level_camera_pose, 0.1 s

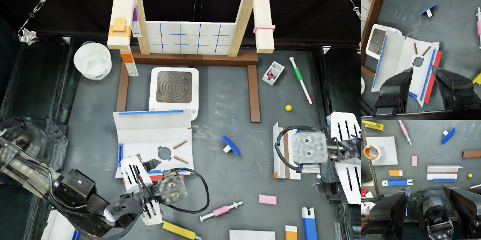R 265 550 108, -20 98 1, 3 0 100, 60. L -48 679 125, 41 75 52, 35 40 -85, 34. Camera 836, 0 93 36, 100 0 0
R566638277480598501503500600060 L488670281541575552535540415034

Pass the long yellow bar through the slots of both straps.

R567640277483599501503499600060 L491675275537584541521535409036
